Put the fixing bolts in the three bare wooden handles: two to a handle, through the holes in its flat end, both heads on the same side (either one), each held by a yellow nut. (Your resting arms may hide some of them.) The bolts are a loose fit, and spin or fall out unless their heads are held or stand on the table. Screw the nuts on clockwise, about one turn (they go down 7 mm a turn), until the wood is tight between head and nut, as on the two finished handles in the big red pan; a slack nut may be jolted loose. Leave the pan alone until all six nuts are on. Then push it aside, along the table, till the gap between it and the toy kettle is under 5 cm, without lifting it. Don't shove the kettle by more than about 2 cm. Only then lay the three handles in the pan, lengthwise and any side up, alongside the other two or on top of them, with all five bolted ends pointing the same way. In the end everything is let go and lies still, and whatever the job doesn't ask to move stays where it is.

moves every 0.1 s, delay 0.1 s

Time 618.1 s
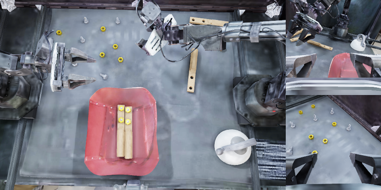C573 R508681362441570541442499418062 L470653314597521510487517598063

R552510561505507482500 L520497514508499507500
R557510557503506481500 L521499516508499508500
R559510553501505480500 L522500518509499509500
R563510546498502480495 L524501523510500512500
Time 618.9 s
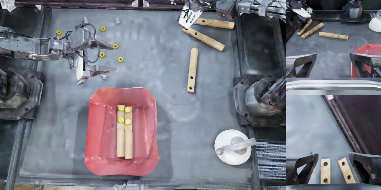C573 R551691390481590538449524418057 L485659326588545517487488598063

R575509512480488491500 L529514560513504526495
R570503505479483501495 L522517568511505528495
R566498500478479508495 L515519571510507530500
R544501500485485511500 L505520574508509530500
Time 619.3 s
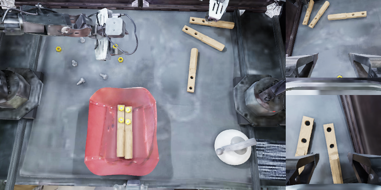C573 R578695392486598511470507405053 L494668346570569521503469595057

R523507501492492510500 L498519575506509529500
R504505501497496506500 L488519574502510527500
R500502501499498503500 L481518572500510526500
L473517569496510525495
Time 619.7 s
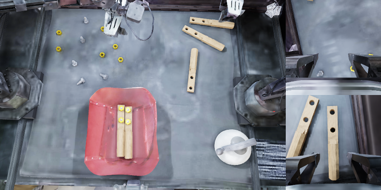C573 R587697392476597499481495402051 L493679370542589518529468590057

R501499501 L467516567494510524495
R501498502 L462515560492510521500
R501498502 L460513555491509518500
R501498502 L473510537494506511500
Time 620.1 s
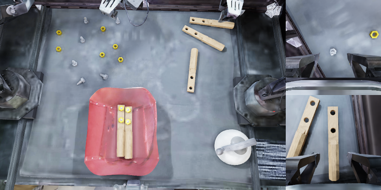C573 R587697392475597499481494402051 L481690392514599506549488586052

L485509522498502505500
L498499509
L503492504
L504488503
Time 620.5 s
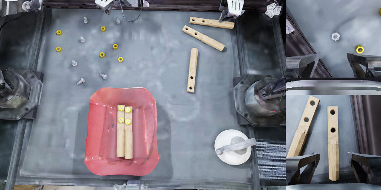C573 R587697392475597499481494402051 L475696399505600501552497585052

L504486503502501498500
L504487503
L504487503
L503489502
L502491501
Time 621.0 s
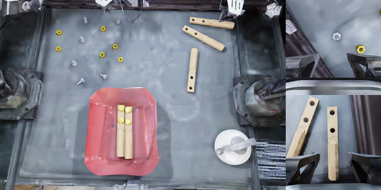C573 R587696392475597499481494402051 L475695399505600501553496585052

L502492500
L502492501
L502494500
L501496500
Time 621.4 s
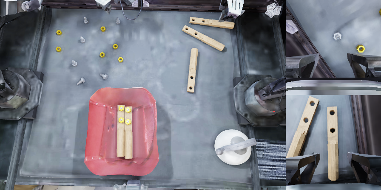C573 R587696392475597499481494402051 L476694400506600502553495585052

L501498500
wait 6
L504503494
L508504488
L511515483
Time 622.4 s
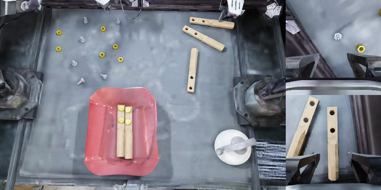C573 R587696392475597499481494402051 L476693399507600502553494585052

L511526479
L506531485
L501535491
L496532496497499503500
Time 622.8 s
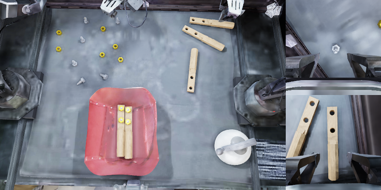C573 R587696392475597499481494402051 L481698394509599504554492584052

L494530497497499503500
L494527497497499503500
L494525497498498503500
L493525497498499503500
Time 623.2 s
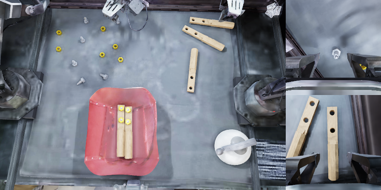C573 R587696392475597499481494402051 L482702394509600504554492584052

L492526496498499503500
L493525497498499503500
L493525496497499503500
L493521496497499503500
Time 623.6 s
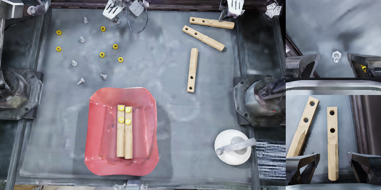C573 R587696392475597499481494402051 L482706394509600504554492584052

L493518496497499503500
L492516496498499503500
L492515497498499503500
L493515497498499503500
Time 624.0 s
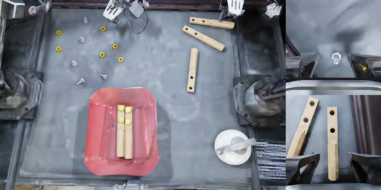C573 R587696392475597499481494402051 L482707394509600504554492584052

L493514497498499503500
L494511498498499502500
L496507499
L497504500
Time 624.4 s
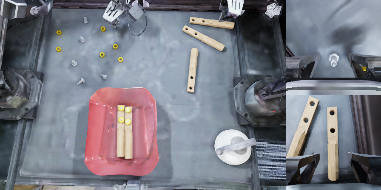C573 R587696392475597499481494402051 L481709394507600502554494584052

L498504500
L498504500
L498504500
L498504500
L498504500
L498504500
L498504500
L498504500
L497504500
L498504500
L498503501
L498504500
L497504500
L498504500
L498503500
L498503500
L498501500
L497498500
L497494500
L497491501
L497488502
L498486503
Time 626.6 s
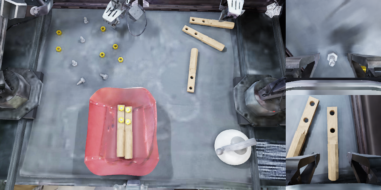C573 R587696392475597499481494402051 L480709393505600501554496584052

L500486504
L502487504
L503487505
L503487505
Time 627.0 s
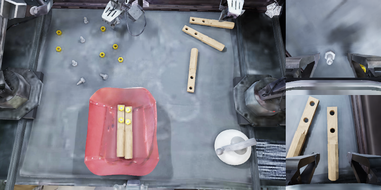C573 R587696392475597499481494402051 L479709392505600500554498584052

L502489504
L502493503
L502497502
hold
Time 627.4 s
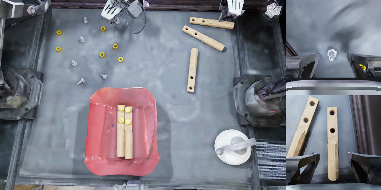C573 R587696392475597499481494402051 L479706393506600501553496585052

hold
hold
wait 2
L500500500500500501460
L500500500500500501460
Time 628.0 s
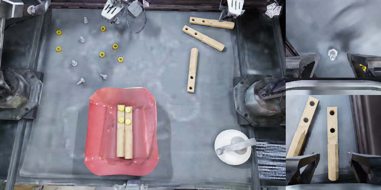C573 R587696392475597499481494402051 L480706394507600501553495585046

L500500500500500500462
L500501499500501500481
L500501499500500500493
L499502499500500501493
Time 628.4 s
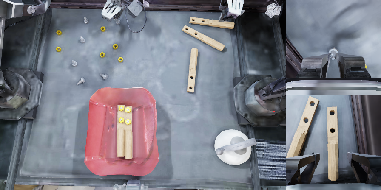C573 R587696392475597499481494402051 L480705394507600502553495585008

L499494499500500501493
L499486499
L504466495500506500493
L509449493501511499493
